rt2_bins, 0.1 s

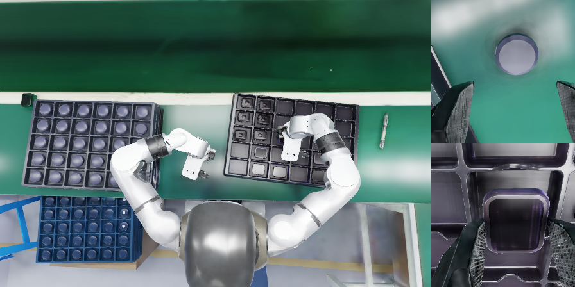R 274 -207 52, -1 1 -100, 11 99 1, 39. L 207 80 69, -1 0 -100, 35 94 -1, 55. Camera 141 -2 838, 13 5 -99, 2 -100 -4

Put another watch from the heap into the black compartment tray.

0 127 128 127 127 129 128 167 128 128 128 128 128 129 83
